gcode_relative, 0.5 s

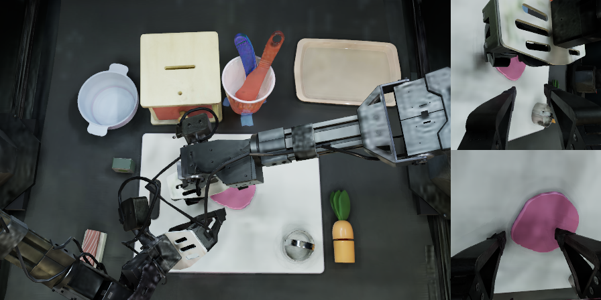R -48 1 23, 3 -16 -99, 26 -95 16, 60. L -109 10 88, 66 -54 -53, 15 -59 79, 35. Camera -192 -12 826, 27 1 -96, 1 -100 0

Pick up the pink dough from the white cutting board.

T1 G91 G1 X0.1 Y-0.2 Z-1.6 A-0.7 B-0.2 C0.0 S61.2
T2 G91 G1 X0.8 Y-0.5 Z0.8 A0.0 B0.0 C0.0 S35.2
